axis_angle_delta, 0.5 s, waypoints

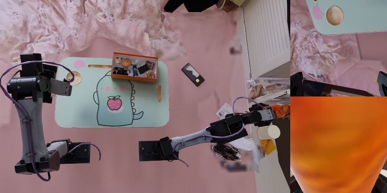R 171 -815 120, 23 -97 -9, -97 -23 -3, 69. L 266 259 302, 33 4 -94, -93 18 -32, 89. Camera 8 -3 1164, 23 -13 -96, -3 -99 13

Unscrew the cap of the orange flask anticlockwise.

right position: 14.0 11.7 4.7; rotation: 0.00 0.03 1.00 26.3; gripper: 2.8
left position: 0.0 0.0 0.0; gripper: 9.0
